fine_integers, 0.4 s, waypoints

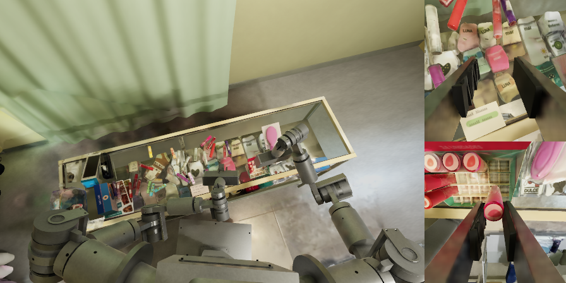R 453 -229 113, 0 -1 -100, 36 -93 0, 15. L 418 -4 91, 57 -9 -82, 5 -99 14, 32. Camera 79 51 1272, 38 1 -92, 7 -100 2
45268,-22944,11320,30812,5815,-76,1537,41752,-376,9135,28808,1379,8930,3163

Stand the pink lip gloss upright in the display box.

45262,-22941,11320,30806,5820,-80,0,39232,6085,4463,30832,7687,5398,3156
